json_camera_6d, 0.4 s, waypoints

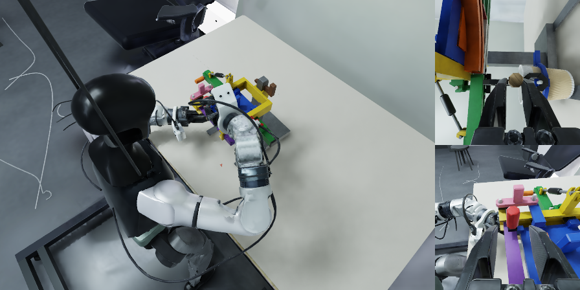R -14 -103 723, -45 -48 75, 87 -42 25, 32. L -34 -91 891, 100 2 -3, 2 53 85, 15. Camera 824, 0 -52 -85
{"right": {"position": [-0.014, -0.103, 0.723], "rotation": [-0.195, -0.768, -0.609, 0.870, -0.422, 0.254], "gripper": 0.032}, "left": {"position": [-0.034, -0.091, 0.891], "rotation": [-0.032, 0.850, -0.525, 0.017, 0.526, 0.850], "gripper": 0.015}}

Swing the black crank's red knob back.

{"right": {"position": [-0.014, -0.103, 0.723], "rotation": [-0.195, -0.769, -0.609, 0.870, -0.422, 0.254], "gripper": 0.031}, "left": {"position": [-0.027, -0.081, 0.885], "rotation": [-0.030, 0.854, -0.519, 0.012, 0.520, 0.854], "gripper": 0.010}}
